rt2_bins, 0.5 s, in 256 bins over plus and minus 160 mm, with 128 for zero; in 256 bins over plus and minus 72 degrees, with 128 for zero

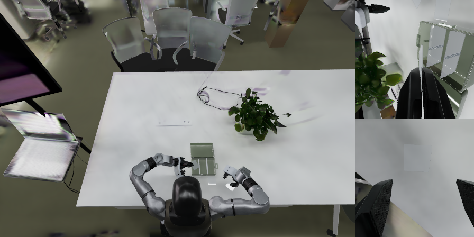R 176 -296 98, 3 2 -100, 79 -61 1, 66. L 253 -41 151, 0 -86 -51, -1 51 -86, 1. Camera -89 29 1192, 55 1 -83, 0 -100 -2

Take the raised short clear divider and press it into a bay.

0 123 124 127 127 129 125 47 128 128 128 128 128 128 255
